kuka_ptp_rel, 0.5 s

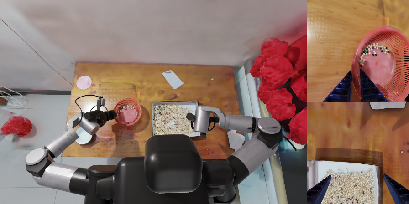R joints -67 -73 75 -131 -62 89 77, 278 -289 132, 10 -35 -93, -100 -5 -9, 102. L joints -23 77 -44 -110 65 35 44, 379 260 75, 43 -33 -84, 2 -93 37, 16. Camera 77 31 1231, 31 -2 -95, -3 -100 1

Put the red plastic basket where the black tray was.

R: GRIP(103.1)
L: PTP_REL {A1 2.57, A2 -0.80, A3 -0.83, A4 1.05, A5 -1.35, A6 -2.63, A7 2.02}
L: GRIP(0.0)
